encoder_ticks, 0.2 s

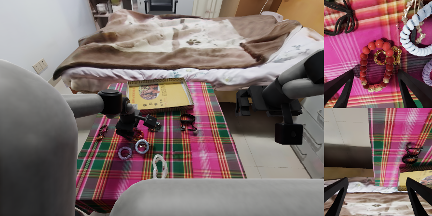R joints 49 97 99 -141 18 -51 -89, 348 -200 216, 32 -1 -95, 2 100 -1, 89. L joints -50 61 -72 -116 -15 34 -61, 425 193 12, 0 -1 -100, -98 21 0, 68. Torso joints 320. Base. Camera 64 62 528, 70 1 -72, 0 -100 -1
2609,3157,3172,448,2250,1464,1035,89,1476,2739,1230,726,1878,2440,1355,68,320,0,0,2048

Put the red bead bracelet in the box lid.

2609,3157,3172,448,2250,1464,1035,89,1477,2742,1229,725,1878,2439,1358,62,320,0,0,2049
